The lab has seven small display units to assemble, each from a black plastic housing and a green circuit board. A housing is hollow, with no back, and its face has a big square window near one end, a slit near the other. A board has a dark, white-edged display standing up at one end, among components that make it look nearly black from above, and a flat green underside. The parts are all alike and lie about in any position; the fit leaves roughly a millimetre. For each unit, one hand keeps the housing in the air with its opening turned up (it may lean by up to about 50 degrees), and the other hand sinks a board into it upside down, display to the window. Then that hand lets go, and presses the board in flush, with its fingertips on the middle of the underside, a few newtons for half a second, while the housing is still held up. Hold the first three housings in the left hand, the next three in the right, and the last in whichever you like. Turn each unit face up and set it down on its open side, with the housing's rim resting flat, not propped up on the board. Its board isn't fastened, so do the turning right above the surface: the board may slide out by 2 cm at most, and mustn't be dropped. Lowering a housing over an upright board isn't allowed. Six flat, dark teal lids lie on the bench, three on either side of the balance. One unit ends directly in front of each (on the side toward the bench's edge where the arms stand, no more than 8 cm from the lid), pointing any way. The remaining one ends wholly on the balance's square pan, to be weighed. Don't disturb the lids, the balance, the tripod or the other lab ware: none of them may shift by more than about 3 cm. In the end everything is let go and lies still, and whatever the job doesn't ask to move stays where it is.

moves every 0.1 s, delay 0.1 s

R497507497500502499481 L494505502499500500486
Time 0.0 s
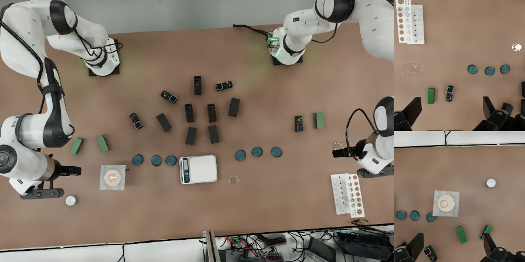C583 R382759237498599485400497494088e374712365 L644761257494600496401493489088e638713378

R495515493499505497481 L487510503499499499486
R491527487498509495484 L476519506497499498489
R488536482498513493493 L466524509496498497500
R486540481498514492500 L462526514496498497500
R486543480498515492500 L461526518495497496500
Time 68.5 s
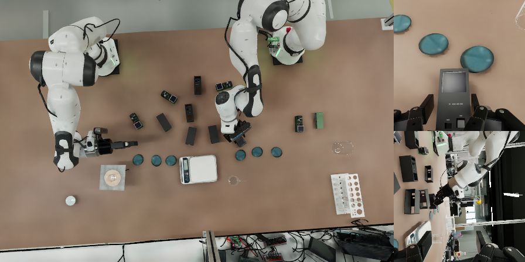C583 R433827270599500511501400495069e387734330 L563877279532584455418501443057e567745392

R468526501503497503500 L496496501
R466527500503497505500 L498497502
R461529500503496506500e485518482 L499497502
R468522499503497505500e486515485 L501498502
R466521497503497506500 L501497504
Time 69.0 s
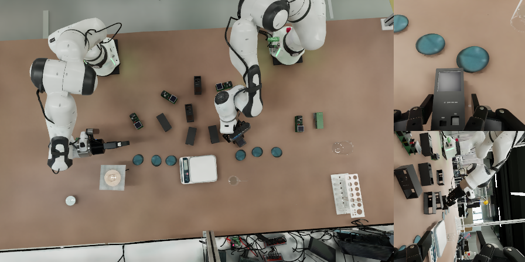C583 R421837271599505513506401491069e385739325 L561876278531584455418500443057e567745392

R464522496504497507500 L501496505
R460524495504497509500 L501495506
R467521495504497508500 L502496506
R465520493505498510500 L501493509
R463521491506498512500 L501490511
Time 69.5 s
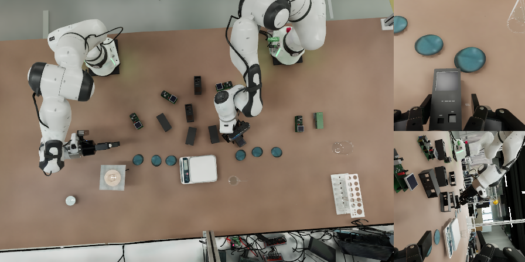C583 R406844270598514514515402488069e381743321 L560874278530584454418499443057e568744393

R458522489507499514500 L500486513
R466518490506499512500 L501489513
R464518489506500514500 L500483514
R461518488506500517500 L500478515
R459519487506500518500e491501499 L500474514
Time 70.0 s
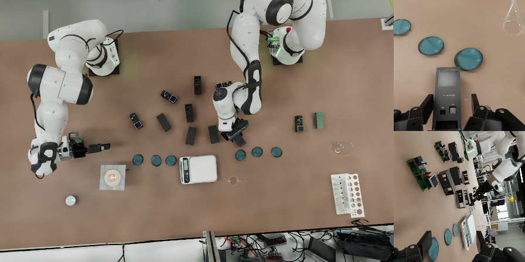C583 R394849268595526516529406484069e379746319 L558869280530584454417499444057e569741396

R455517485507500521500e493499500 L499469516502500500520
R453515484507501522500 L499465517503502501520
R461511486506501519500 L500471515503502501518
R460509486505502521500 L501478516507507502509
R458510486506503524500 L502486516510512503500
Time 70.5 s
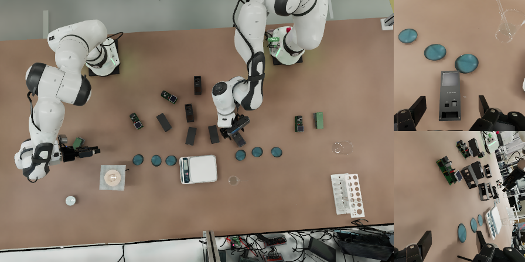C583 R378854264587546517549416478069e378745319 L556857283529584454417499445077e575733400

R456509487506504527500 L503494517513517504500
R456506487505504529500 L502499517515521506500
R459503489504505529500 L500505520517523508500
R461501490504505529500 L498509523518524509500
R464499493503506528500 L496509530519525509500
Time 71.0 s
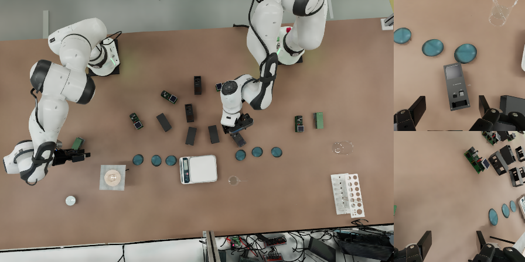C583 R363857260570569517571435473069e382744321 L558855287521589460409503459078e585725397

R465498496502507528500 L494508535518525508500
R467497501501508527500e522480522 L493505544518524507500
R469497504500509527500e524480524 L493504550518524507500
R481497505500507518500 L494502540514517505500
R484496507499507516500 L497499543513516504500
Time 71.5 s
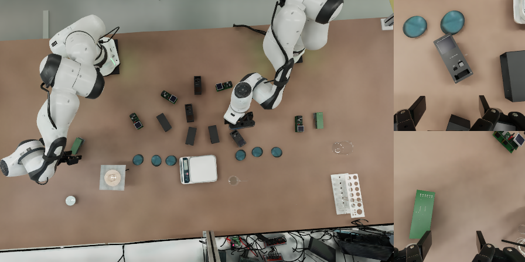C583 R348857257540590516588467467069e392741326 L557859300505597478401503490078e601717388

R484497507499507516500 L499496544513515503500
R482497508498507516500 L500496547513515502500
R486496508498506515500e524496515 L500494544512513502500
R489497507498506512500e525500513 L501494539510511502500
R490498507499505511500 L501494533509509502500
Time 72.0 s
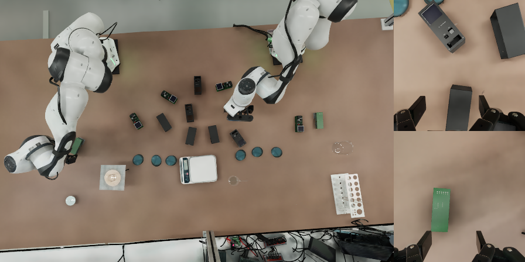C583 R342856259522597513591484462069e400739330 L557858313502599489400503507078e611713388

R489502505499505510500 L501495528507508502500
R488504503499505509500 L501496523506506501500
R489505503499504508500e519513500 L501497519506505501500
R490504502499504506500e518515498 L502498515505505501500
R490504501499504506500 L502498513504504500500
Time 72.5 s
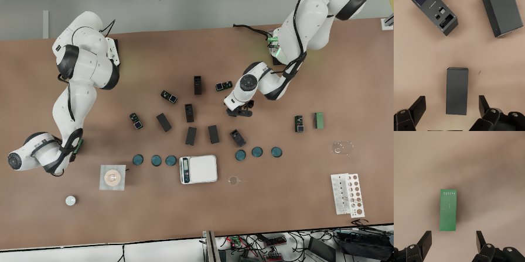C583 R340854260513598512591493460069e407740333 L557856321501600495401501515078e617711390

R491505501499504507500 L502499514504504500500
R492505502499504507500 L502499514504504500500
R493504501499504506500e518517499 L502499512504504500500
R494504500498504504500e514514499 L502499509503503500500
R495504500499503503500 L502500506502503501500
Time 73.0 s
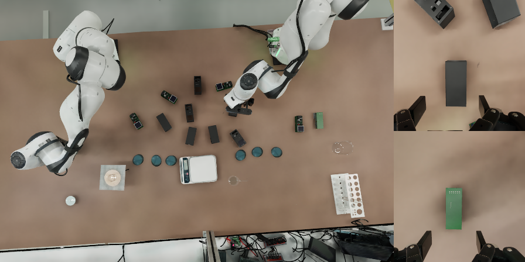C583 R338854261507599512591499459069e412744333 L557855325501600498402501518078e619711390

R496505501499503501500 L501500504502502501500
R497504501 L502501504
R498503501 L501501503
R499502501 L501501503
L500501503
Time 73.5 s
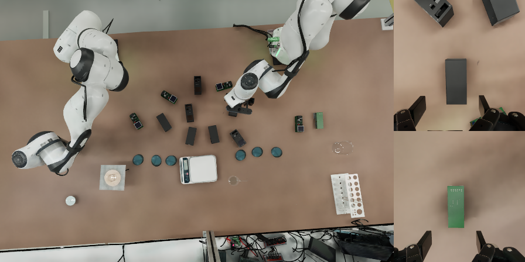C583 R336855261505599511590500457069e414746333 L557855325501600499402501519078e620711390

L499500502
L499500502
hold
hold
hold
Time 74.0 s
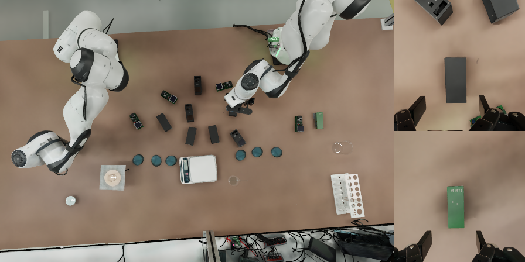C583 R336855261505599510590500456069e414747333 L557855326500600500402500520078e621711390

hold
R501503502 L499504498
R503506505 L499509497
R506513512 L498518495
R509519517e516510505 L498528492499501499500
R510523518e519513505 L498534489
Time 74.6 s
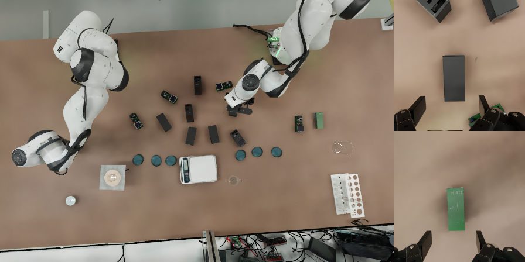C583 R337856263507599510589499455069e415747333 L557856327499600502402498519078e619711390

R508526518 L499538486497502498500
R504527514500497503500 L499538486497501497500
R501526510500497503500 L498535485496501498500
R498520505500497503500 L497527485496501498500
R497517503499498503500 L496522485496501498500
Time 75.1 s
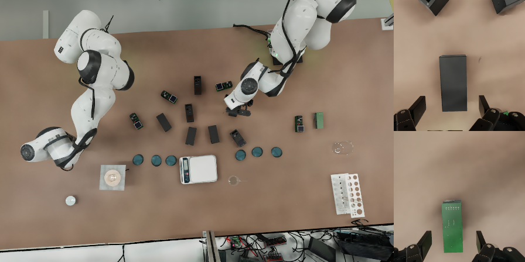C583 R341865268508599511589498455069e419751334 L557866327499600503402498520078e610714388

R496514501499498502500e507512498 L496519485497500498500
R497513501499498502500e507512497 L495517485497500499500
R496513501499498502500 L496517486497500499500
R497510502500498502500 L496514487497501499500
R498511502500497502500 L497514487497501499500
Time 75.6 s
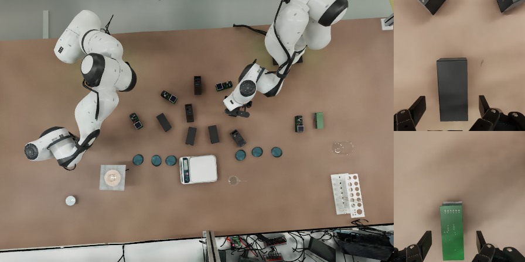C583 R341869269507599511589499454069e421754333 L557871326499600503402499520078e605716387

R498511502499497501500 L496513487497500499500
R498510501 L496513487496500499500
R497508501e504508499 L496511488496500499500
R496506500e504508499 L497510489497501499500
R496504500 L497508489497500499500
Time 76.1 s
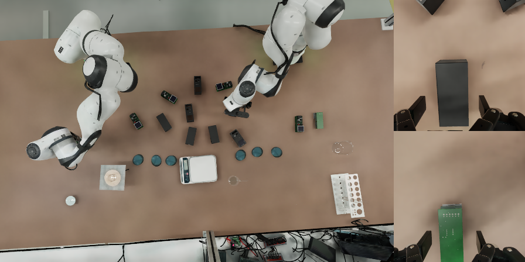C583 R341872269507599511589499455069e421756332 L557872326500600503402499520078e603717386

R496503501 L497507489497500499500
R497502501 L497507488497500499500
R498502500 L497507489497500499500
L497507490
L498506493
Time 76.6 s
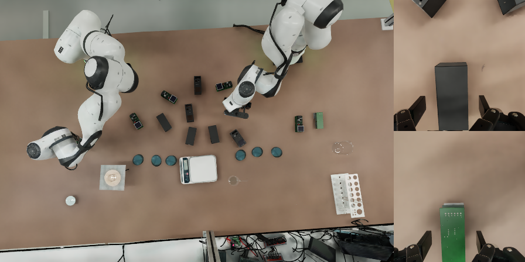C583 R341872269506599510590499456069e422757332 L557873325500600501402500521078e601718385

L499504496
L499501499
hold
L499498502
L500498502
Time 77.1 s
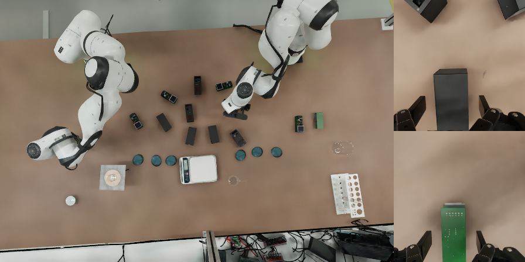C583 R340873269506599510590499457069e422758332 L556875323501600500402501521078e599719385

L500498502
L500498502
L500498502
L500498502
L500498502
L500498502
L500498502
L500498502
L501498502
L501499502
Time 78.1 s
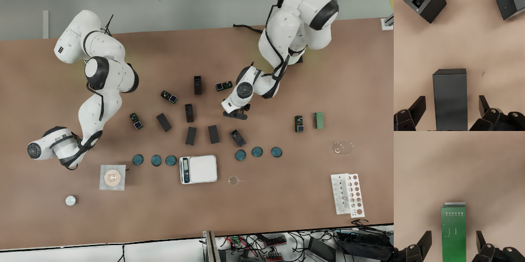C583 R340873269505599510590500457069e422758332 L556875323501600500402501521078e599719385

L502499502
L502500502
L502500502
hold
hold
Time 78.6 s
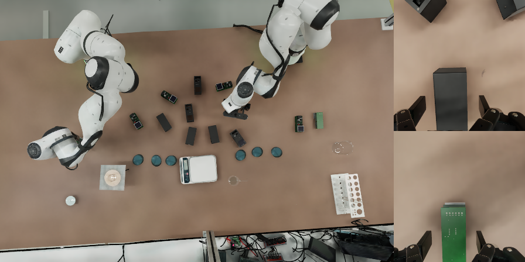C583 R340873269505599510590500457069e422758332 L556874323500600500402500521078e599719385

hold
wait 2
R501499500500501500460 L500500499500500500460
R501499500500501500460 L500500499500500500460
R501499500500501500460 L500500499500500500460
R500499500500501500460 L500500499500500500460
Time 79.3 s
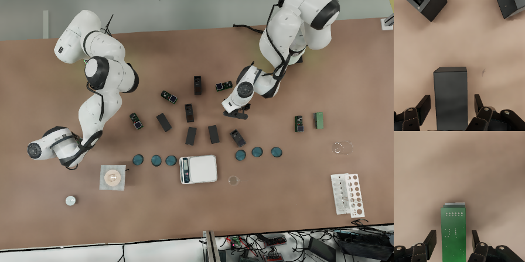C583 R340873269505599510590500457052e422758332 L556874323500600500402500520061e599719385

R500499500500500500460 L500500499500500500460
R500499500500500500462 L500500499500500500460
R500499500500500500466 L500500499500500500460
R500499500500500500466 L500500499500500500460
R500499500500500500466 L500500499500500500460
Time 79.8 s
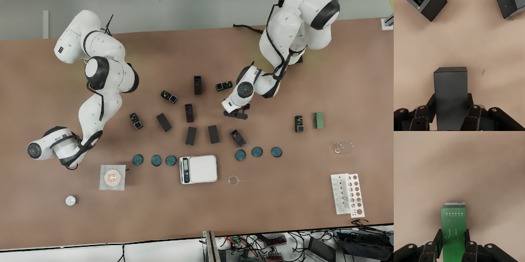C583 R340873269505599510590500456035e422758332 L556874323500600500402500520044e600719385

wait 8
R500499501 L499499500
R500498501
R500491501 L499492500
R501485500 L499485500
R502472501 L500471500
R504463502 L503460501500501499490
R512459504506497497490 L510452498499504498490
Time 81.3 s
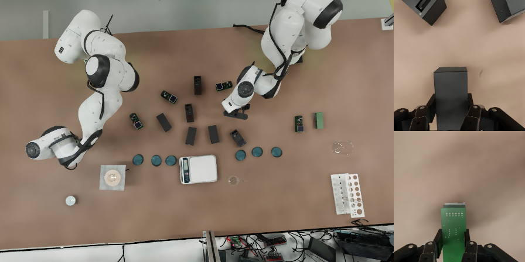C583 R339868268503600509590501456034e423757333 L555871322500600499402500521044e603717386

R520460505509495494490e498487508 L517448496499508497490
R529469504513492492490e495491501 L528454492498512495490
R534477502515490491490 L535461490496515494490
R530485501514491493490 L533472493496513495490
R532487500515489492490 L536481490495514493490
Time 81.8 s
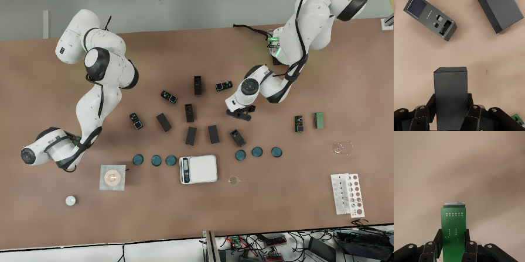C583 R347856270508598519593499463034e423753336 L561854317504600495406506533044e619712389

R535487500517488490490 L539487486493516492490
R529489500515490491490e487504485 L533492487494513493490
R533487498515488489490e485503484 L534497483493514492490
R535485499515486488490 L536502479492515491490
R529488500513487490490 L530504482493513492490
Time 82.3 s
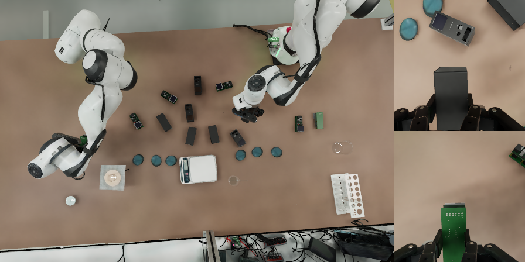C583 R359852271514592536597495475034e422753335 L573850310511598485414517548044e628710390

R533486499513486489490 L528509478493513492490
R537484500513485487490 L526513474493515492490
R535484500512486487490 L523514475494514492490
R537482499511486487490 L521519473495514492490
R539480500510485486490 L519522472496514491490
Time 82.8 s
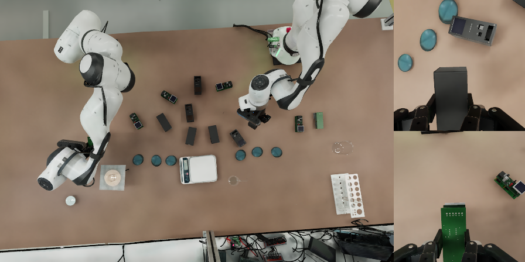C583 R372848270517585549598486489034e419753332 L583851302517595475424529558044e628710388

R539479501510486486490 L517522471497513492490
R541478501509485486490 L514522470498512491490
R542477500508485486490 L512520468499512491490
R543477500507484486490 L510519467499512491490
R544476501506484486490 L509519469499511492490
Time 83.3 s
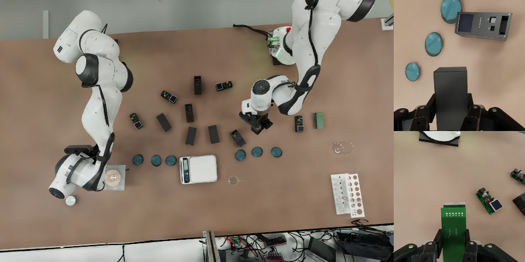C583 R387842270521579558596473503034e417751332 L588856295521593471434536566044e621712384

R544476501505484486490 L508519471498510492490
R544476502504484486490 L507519473498510491490
R531481503504488489490 L505516478498508493490
R532481503503488489490 L503515482496507492490
R534481504502488489490 L502513485495506492490
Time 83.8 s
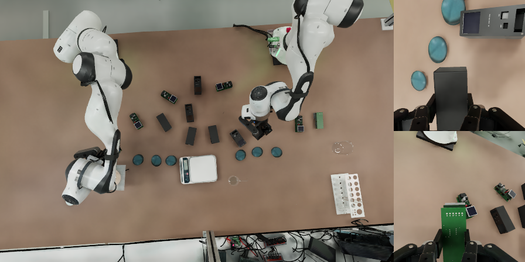C583 R402835268522575562590460517034e416749333 L590861289524592468442540571044e613715380

R540479504502487488490 L502513487493505492490
R535483504502489490490 L500511489493503493490
R538482505501489489490e494492502 L499511492492502493490
R540482505500488488490e495491503 L498510493490502492490
R544480505499487487490 L498510494489501491490
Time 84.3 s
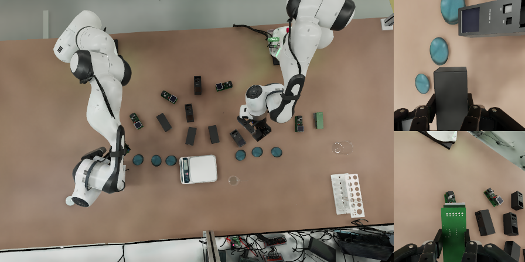C583 R414829268522574563583452528034e415746334 L591864288529588463448547571044e608717378

R535484505500490490490 L498509494490501492490
R537483505499490490490 L499508493490501491490
R540484506498490489490 L501507492489501490490
R545483506497488487490 L502506492488501490490
R537487506498490490490 L502505491489501491490
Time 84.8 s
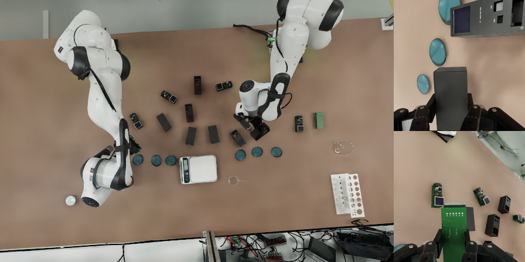C583 R429821268523575562572444541035e415742338 L589867289535581454452558566044e599720380

R538487506496490490490 L501504492489501491490
R539487505495490490490 L501504491488501490490
R544486505494489488490 L501504491487501490490
R537489505495491490490 L500503491489501491490
R538489507495491490490 L500503491489502491490
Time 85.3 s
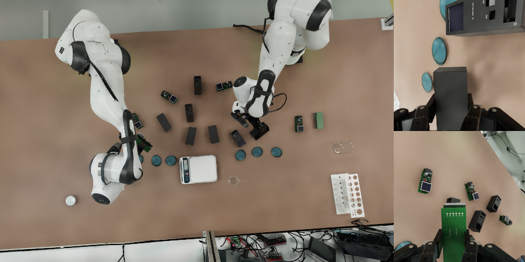C583 R443814270525577559560440553035e416739342 L589869290541573446456568559044e592724383

R540488508494491490490 L500503491488502490490
R545487509493490489490e497487514 L500503492487502490490
R537491509494492491490e496489511 L499502492489502491490
R538490511494492490490 L497503493489502491490
R537490513493492490490 L497503493488502491490
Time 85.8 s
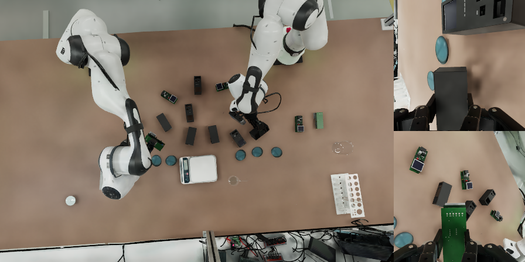C583 R457808271528580553548440564035e416735347 L589871290547564440462577552044e584728386

R541489515492491489490 L497503493487502490490
R534493515494492491490 L497502493489502492490
R537493518494493491490 L496502493490503492490
R538493519493493490490 L497501493491502493490
R542492520491492489490 L497501493491502493490
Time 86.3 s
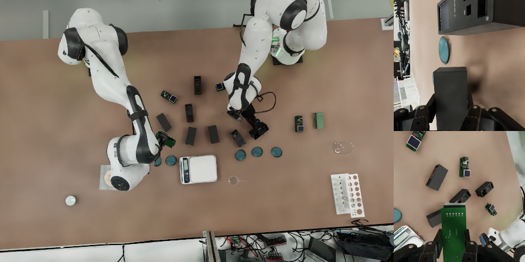C583 R470803273532583546537444575035e415730354 L589872291551555434468584544044e577733389

R534495519493493491490 L498500493492502494490
R535494521493493491490 L498500494494502495490
R535494521491493491490 L498499494495502496490
R538493523489493490490e485482523 L498499494496501497490
R530496521492494492490e486485519 L498499494496501497490
